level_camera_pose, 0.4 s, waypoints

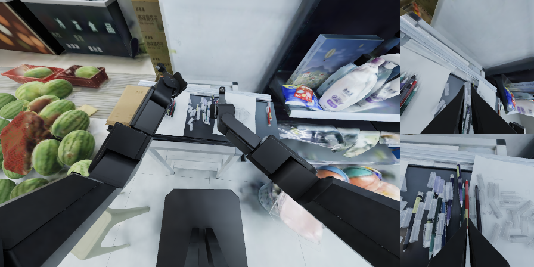R 103 503 411, 2 79 62, 100 -2 -2, 2. L -75 402 500, 37 50 78, 72 -69 10, 11. Base. Camera 531, 1 88 48, 100 -1 0
R526626353502579562600498498002 L481601375537550578572431510011 B500500500

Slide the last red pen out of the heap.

R526626353502579561600499498002 L481601375537551578573432510006
